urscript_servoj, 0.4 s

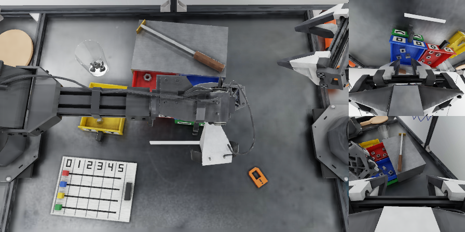R joints -29 -49 47 -3 40 2, 141 -220 265, 40 68 -62, 87 -50 1, 76. L joints 0 38 -33 25 87 81, 89 -59 121, 42 3 -91, -12 99 -2, 35. Camera -127 -1 688, 29 1 -96, 0 -100 -1
servoj([-0.5109, -0.8569, 0.8270, -0.0468, 0.6921, 0.0351]) # right
rq_move(16) # right
servoj([-0.0030, 0.6601, -0.5722, 0.4345, 1.5172, 1.4210]) # left
rq_move(144) # left

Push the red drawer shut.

servoj([-0.1505, 0.4327, -0.1846, 0.5921, 1.4276, 1.2904]) # left
rq_move(110) # left
